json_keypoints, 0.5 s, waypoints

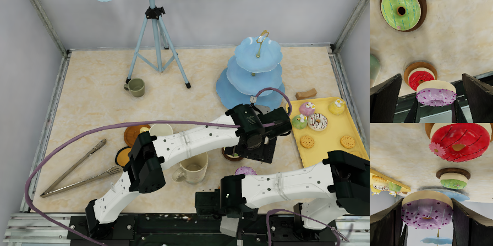R 117 -133 100, 40 -22 -89, 29 95 -11, 59. L 189 -144 139, 30 -17 -94, -28 -96 8, 81. Camera -172 9 979, 49 4 -87, 1 -100 -4
{"right": {"points": [69.6, -106.6, 206.6, 105.9, -170.5, 103.8, 128.8, -95.4, 95.5]}, "left": {"points": [152.1, -123.5, 251.8, 174.3, -192.6, 143.7, 203.0, -96.0, 135.1]}}

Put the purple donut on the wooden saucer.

{"right": {"points": [69.8, -106.6, 207.0, 107.2, -169.4, 104.5, 129.0, -96.8, 96.4]}, "left": {"points": [130.5, -124.7, 226.2, 151.6, -192.9, 117.2, 180.8, -95.9, 109.5]}}
